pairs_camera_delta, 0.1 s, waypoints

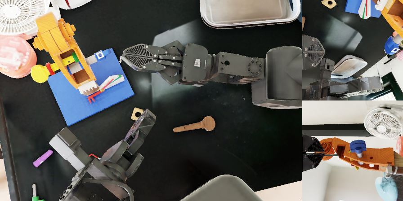R -46 -84 683, -98 -13 -13, -11 99 -12, 3. L -6 35 735, 41 -62 66, 55 -41 -73, 1. Camera 928, 0 -18 -98

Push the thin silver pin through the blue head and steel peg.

R: position x=-27 y=-4 z=-4 rotation rx=+2.8 ry=+0.0 rz=-0.5 grip=-3 | L: position x=+0 y=+0 z=+0 rotation rx=-0.1 ry=+0.1 rz=-0.4 grip=+1
